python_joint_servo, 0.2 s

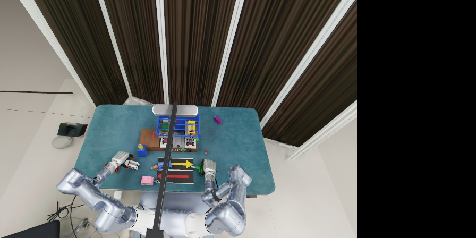R joints 54 -100 -2 -107 -18 98 -26, 351 -170 34, 11 63 -77, 99 -17 0, 79, tips -27 81 124, -38 147 135, -34 77 77, -48 82 64, -65 80 58. L joints -34 -72 8 -79 81 56 -16, 362 317 34, -11 -49 -87, 97 -24 1, 41, tips -5 96 120, 12 127 148, 13 82 72, 32 78 72, 49 80 66. Camera -93 -35 1273, 56 3 -82, 5 -100 0
right.servo_j([0.950, -1.742, -0.026, -1.872, -0.306, 1.709, -0.451])
right.gripper.move(0.079)
right.move_thumb(-0.027, 0.081, 0.124)
right.move_index(-0.038, 0.147, 0.135)
right.move_middle(-0.034, 0.077, 0.077)
right.move_ring(-0.048, 0.082, 0.064)
right.move_little(-0.065, 0.080, 0.058)
left.servo_j([-0.595, -1.256, 0.146, -1.378, 1.422, 0.982, -0.273])
left.gripper.move(0.041)
left.move_thumb(-0.005, 0.096, 0.120)
left.move_index(0.012, 0.127, 0.148)
left.move_middle(0.013, 0.082, 0.072)
left.move_ring(0.032, 0.078, 0.072)
left.move_little(0.049, 0.080, 0.066)

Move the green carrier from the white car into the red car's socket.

right.gripper.move(0.067)
left.servo_j([-0.597, -1.265, 0.148, -1.368, 1.431, 0.987, -0.278])
left.gripper.move(0.026)
left.move_thumb(-0.005, 0.095, 0.121)
left.move_index(0.012, 0.126, 0.148)
